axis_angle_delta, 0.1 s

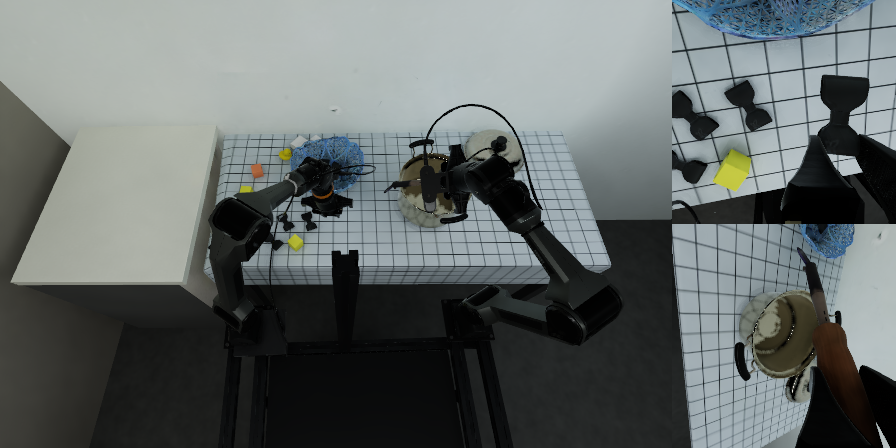R 256 -206 329, 55 7 -83, 82 10 56, 30. L 304 62 104, 7 -16 -99, -15 -98 14, 32. Camera -197 43 1008, 46 1 -89, -3 -100 -2

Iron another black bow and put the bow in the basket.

right position: 1.7 3.6 -0.6; rotation: 0.13 -0.47 0.87 3.3; gripper: 0.0
left position: 1.3 3.7 0.7; rotation: -0.38 0.00 -0.93 7.6; gripper: 0.0
